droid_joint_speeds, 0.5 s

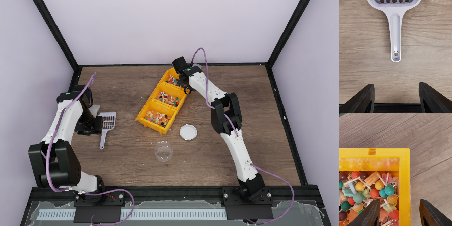R joints 27 145 131 -50 25 48, 554 -100 73, 53 -20 -82, -43 -90 -6, 39. L joints 5 85 67 -73 0 6, 239 332 135, -2 0 -100, 1 -100 0, 45. Camera -167 4 965, 52 1 -86, -1 -100 -1

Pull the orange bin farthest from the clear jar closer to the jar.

[0.00, 0.00, -0.01, -0.01, 0.01, 0.01, 0.54, 0.01, -0.01, 0.00, -0.01, 0.01, 0.01, 0.48]
